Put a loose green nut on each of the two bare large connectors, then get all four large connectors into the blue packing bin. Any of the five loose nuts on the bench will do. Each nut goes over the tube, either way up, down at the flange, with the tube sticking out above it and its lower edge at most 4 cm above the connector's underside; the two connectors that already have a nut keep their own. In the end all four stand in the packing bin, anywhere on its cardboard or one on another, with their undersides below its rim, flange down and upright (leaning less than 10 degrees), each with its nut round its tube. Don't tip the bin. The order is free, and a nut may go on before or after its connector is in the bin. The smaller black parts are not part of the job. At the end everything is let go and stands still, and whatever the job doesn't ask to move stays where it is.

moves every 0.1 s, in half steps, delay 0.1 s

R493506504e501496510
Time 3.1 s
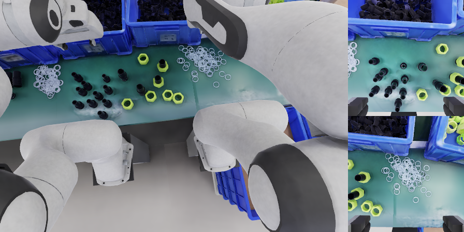C577 R536643358501600499599499514078e551556245 L421644343502600499599498515078e436557230

R472524518e503486535
R440554535e505474576
R402592548e500462625
R365632550e489456671
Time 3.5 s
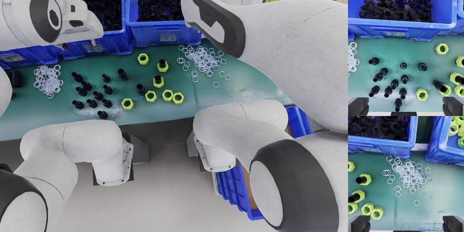C577 R533645361501600501599499514078e551555249 L421644343502600499599498515078e436557230

R339664542496502499500e467462706
R327686525e439476722
R326694505496504499500e413496720
R339692487496504499500e395516705
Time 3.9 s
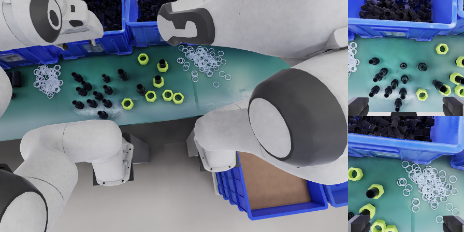C577 R508668365500600502599500514078e546551274 L421644343502600499599498515078e436557230

R361676476496504499500e388530678
R388648471496504499500e397538643
R423608478e419534602
R455566492e447526562
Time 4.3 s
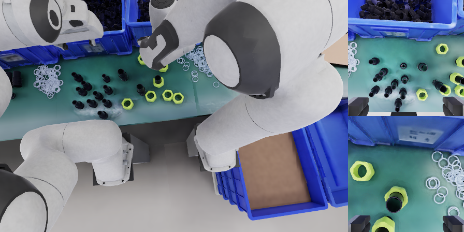C577 R491688360500600501599500514078e535553293 L421644343502600499599498515078e436557230

R480534505
R493514511
R499508509
R498508505
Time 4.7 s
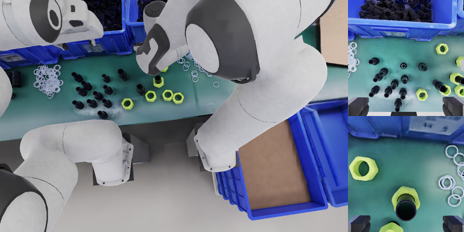C577 R488693360500600500599500513078e530555300 L421644343502600499599498515078e436557230

R496508501
R496508499
R496506499
R497504499
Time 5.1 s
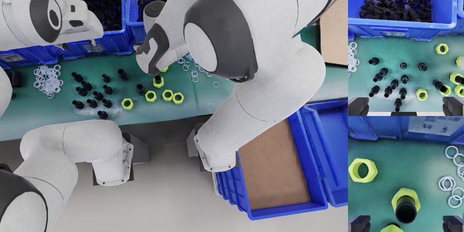C577 R487694360500600500599500513078e530555300 L421644343502600499599498515078e436557230

hold
hold
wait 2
R501520502500500500486
R499542503500500500486
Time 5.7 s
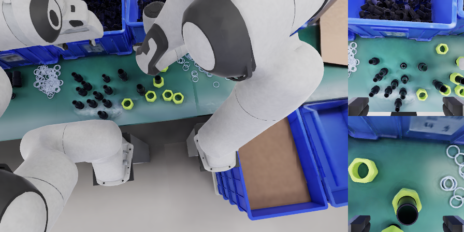C577 R487695360500600500599500513072e529556301 L421644343502600499599498515078e436557230

R499556503
R500562500500500500507
R499550503
R499534503
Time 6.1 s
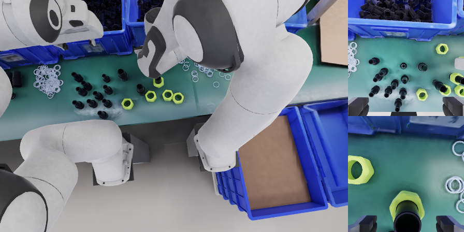C577 R487701359500600500599500512064e526558305 L421644343502600499599498515078e436557230

R497518503500500500460
R497506503500500500460
R499500503500500500470
R499498503500500500491
